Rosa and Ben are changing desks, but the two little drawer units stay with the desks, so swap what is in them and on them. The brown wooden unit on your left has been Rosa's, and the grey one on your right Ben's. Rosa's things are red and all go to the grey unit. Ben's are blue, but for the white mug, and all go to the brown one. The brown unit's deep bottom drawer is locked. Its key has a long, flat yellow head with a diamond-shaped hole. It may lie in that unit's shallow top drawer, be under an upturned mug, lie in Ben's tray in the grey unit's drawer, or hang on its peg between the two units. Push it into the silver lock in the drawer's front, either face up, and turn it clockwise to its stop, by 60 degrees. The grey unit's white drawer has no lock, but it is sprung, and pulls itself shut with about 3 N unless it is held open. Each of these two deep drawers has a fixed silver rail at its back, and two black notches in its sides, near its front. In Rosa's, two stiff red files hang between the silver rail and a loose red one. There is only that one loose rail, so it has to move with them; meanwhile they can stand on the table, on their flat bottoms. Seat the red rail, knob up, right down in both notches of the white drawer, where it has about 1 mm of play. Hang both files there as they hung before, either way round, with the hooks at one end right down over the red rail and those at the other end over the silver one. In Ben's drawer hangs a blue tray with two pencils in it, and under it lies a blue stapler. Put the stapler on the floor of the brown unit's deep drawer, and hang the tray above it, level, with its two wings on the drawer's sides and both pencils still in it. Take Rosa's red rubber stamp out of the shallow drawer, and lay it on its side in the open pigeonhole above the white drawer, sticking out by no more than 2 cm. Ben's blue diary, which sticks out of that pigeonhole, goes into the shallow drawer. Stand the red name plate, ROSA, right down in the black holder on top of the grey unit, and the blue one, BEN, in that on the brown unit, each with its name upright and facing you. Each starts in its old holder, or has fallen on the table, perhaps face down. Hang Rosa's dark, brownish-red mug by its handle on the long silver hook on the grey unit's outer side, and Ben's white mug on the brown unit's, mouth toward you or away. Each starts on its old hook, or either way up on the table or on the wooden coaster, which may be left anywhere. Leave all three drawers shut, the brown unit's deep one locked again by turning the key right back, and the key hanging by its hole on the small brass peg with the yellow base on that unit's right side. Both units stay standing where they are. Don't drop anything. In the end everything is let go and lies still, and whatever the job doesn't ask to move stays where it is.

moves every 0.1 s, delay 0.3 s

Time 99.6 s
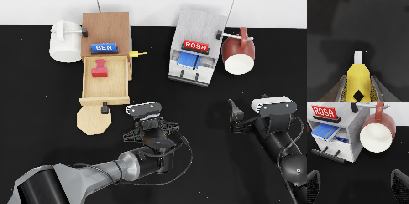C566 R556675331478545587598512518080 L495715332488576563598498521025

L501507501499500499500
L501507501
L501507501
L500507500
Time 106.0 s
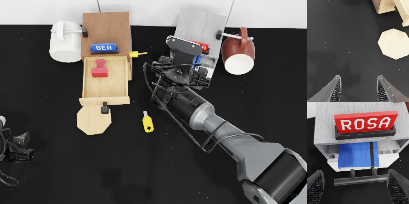C566 R522686360522571567594502467071 L423677310514576563598500479042

hold
hold
R505506506
R509511511
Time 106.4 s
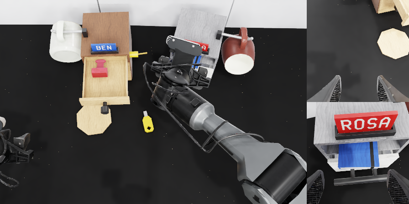C566 R522686360522571567594502467071 L423677310514576563598499479042

R508512511
R507514513
R504516513
R503516511
R502514510
R502513509
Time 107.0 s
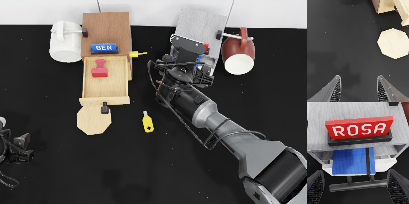C566 R524687362522571567594502466071 L423677310514576563598499479042

R502513509
R501512509
R501512509
R501512509
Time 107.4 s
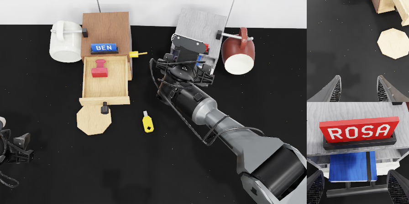C566 R525690364522571567594502467071 L423677310514576563598499479042

R501509508
R500507507
R499505506
R499505505
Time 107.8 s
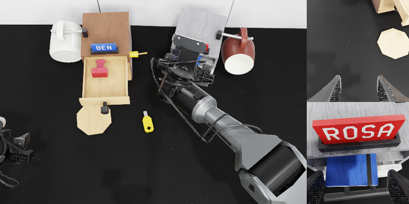C566 R526692366523571566594501467071 L423677310514576563598499479042

R499505505
R499504505
R499503504501500500495
R499501503501500500495
R499500502501500500490
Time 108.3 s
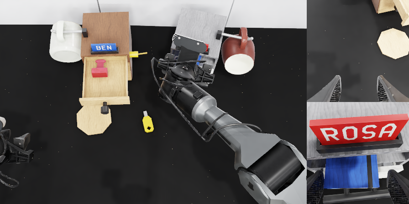C566 R526693366522572566594501467071 L423677310514576563598499479042

R499499501500500500490
R500500500500500500490
R500500499500500500490
R501500499500500500495
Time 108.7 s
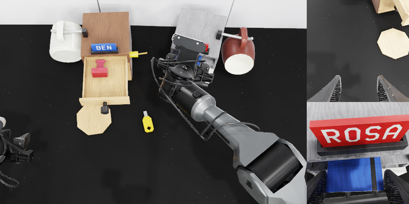C566 R525694367522571567594502467061 L423677310514576563598499479042

R501500499500500500495
R501500499500500500495
R501500499500500500505
hold
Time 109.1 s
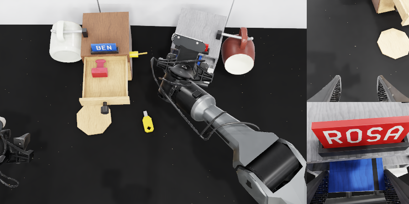C566 R525693367522571567594502467058 L423677310514576563598499479042

hold
R497499491 L511500510498502501500
R493498483 L523500520495503502500
R493498484 L519498520497502502500
R492498483 L518496525499499503500
R494498482 L522496529500498504500
R495498480 L529494534501497504500
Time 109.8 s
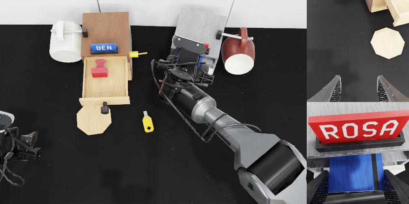C566 R525693366522571567594502467058 L428678312517579559597498475042

R495498479 L530495537504495503500
R495498478 L530495537507493502500
R495498478 L531495538509492501500
R497497484 L522494528508495500500
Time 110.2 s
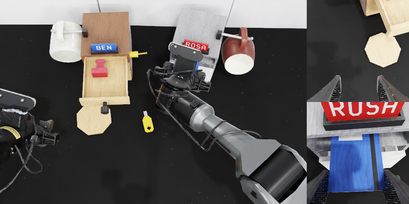C566 R523694361521571567595503468058 L436679319513582556597500477042

R498497484499500499500 L523495528509495499505
R498497483 L527496530509495499505
R497497480 L533497535511493498500
R497497485 L533499535511493498500
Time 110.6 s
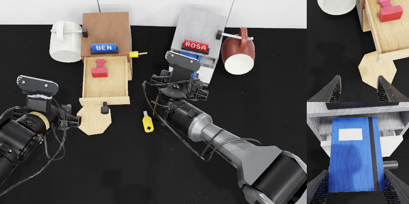C566 R521694355521571567595503468058 L445679329508579561599503484043

R499497491 L531501532511493497500
R501496496 L527501528510494497500
R502496497 L523500524509496497500
R502496497 L518498519507497498500
